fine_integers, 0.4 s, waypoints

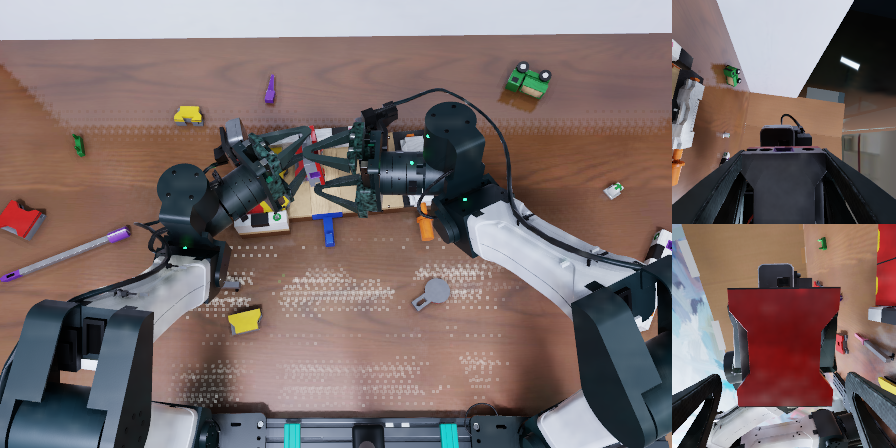R 344 71 225, 8 99 -12, -13 -11 -99, 86. L 391 88 216, 63 -77 0, 13 10 99, 52. Camera 54 30 794, 35 2 -93, 0 -100 -2
34398,7086,22514,-16793,1679,296,8610,39082,8801,21614,14477,6579,4072,5235

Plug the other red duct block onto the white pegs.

34587,6922,22509,-16791,1735,241,8240,39083,8802,21613,14482,6591,4068,1125
